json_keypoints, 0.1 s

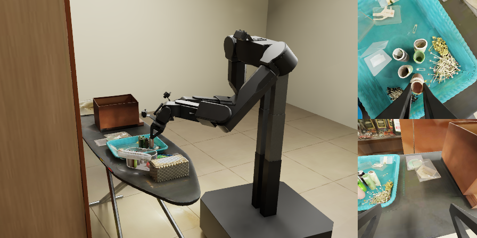R 449 -239 107, 93 -2 -36, -3 -100 -2, 99. L 533 -68 66, 42 -21 -89, -45 -89 0, 16. Camera 1033 1686 823, -32 -88 -34, -94 34 0
{"right": {"points": [336.6, -236.4, 150.0, 450.4, -179.3, 108.2, 446.9, -298.3, 105.9]}, "left": {"points": [483.0, -42.8, 172.6, 524.9, -83.7, 66.3, 541.2, -51.5, 66.4]}}

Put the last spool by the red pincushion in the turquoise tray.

{"left": {"points": [483.0, -43.6, 172.7, 525.4, -83.0, 66.3, 540.2, -53.8, 66.5]}}
